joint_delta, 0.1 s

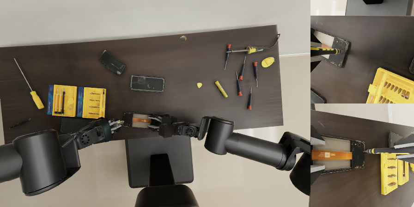R joints -16 -49 74 -117 -19 19 8, 202 24 26, 15 78 -60, 98 -18 0, 34. L joints -92 69 -125 -144 -119 -51 -3, 216 169 109, 6 -35 -94, 98 18 0, 16. Camera 297 4 714, -1 -1 -100, -9 -100 1

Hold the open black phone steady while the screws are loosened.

R501501502501500510497501 L535511525509616511381484
